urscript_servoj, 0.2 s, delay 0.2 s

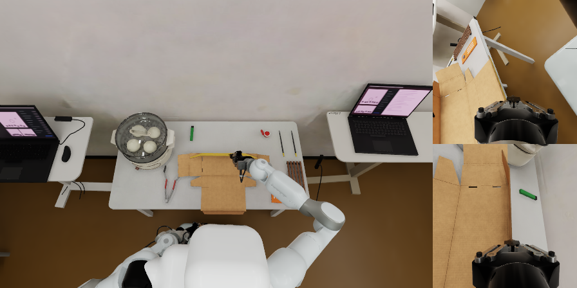R joints -8 42 -45 92 2 -21 -29, 603 -78 124, 52 44 -73, 81 2 59, 3. L joints 92 -41 2 -128 62 6 28, 216 42 71, 41 -59 -69, -64 34 -68, 0. Camera 58 -16 1413, 43 1 -90, 3 -100 0
servoj([-0.1417, 0.7314, -0.7900, 1.6031, 0.0413, -0.3710, -0.5080]) # right
rq_move(248) # right
servoj([1.6061, -0.7175, 0.0398, -2.2351, 1.0827, 0.0993, 0.4850]) # left
rq_move(255) # left

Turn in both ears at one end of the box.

servoj([-0.3664, 0.5892, -0.7768, 1.8515, -0.1494, -0.4133, -0.1348]) # right
rq_move(255) # right
servoj([1.4986, -0.6137, 0.0351, -2.2602, 1.1967, -0.0105, 0.5437]) # left
